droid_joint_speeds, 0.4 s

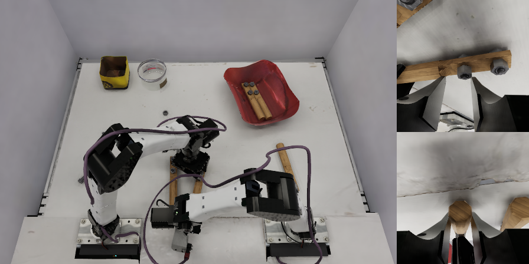R joints 87 118 71 -47 17 -75, 94 28 21, 28 -6 -96, 21 98 0, 27. L joints -51 110 74 -54 2 -107, 190 9 45, -4 0 -100, 87 -50 -4, 38. Camera -164 18 978, 49 0 -87, -1 -100 0

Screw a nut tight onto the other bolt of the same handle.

[0.00, 0.00, 0.00, 0.00, 0.00, 0.00, 1.00, -0.01, 0.04, -0.02, 0.05, -0.01, 0.02, 0.58]
